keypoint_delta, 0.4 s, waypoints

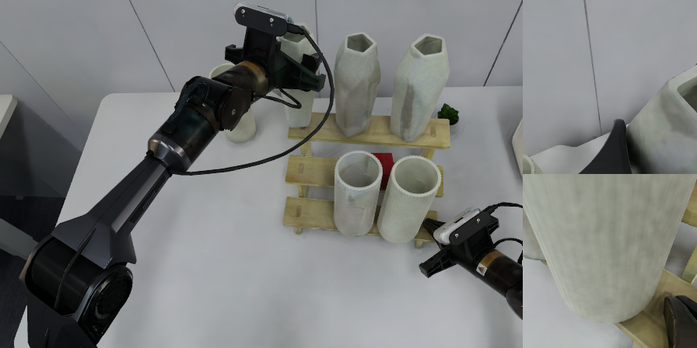R 215 796 323, -45 49 75, 85 -2 53, 0. L -17 500 517, 46 43 78, 86 0 -51, 71. Camera 862, -12 86 50, 99 14 0

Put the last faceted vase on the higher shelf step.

R504515492507520488507521488 L500503499465502520536503478
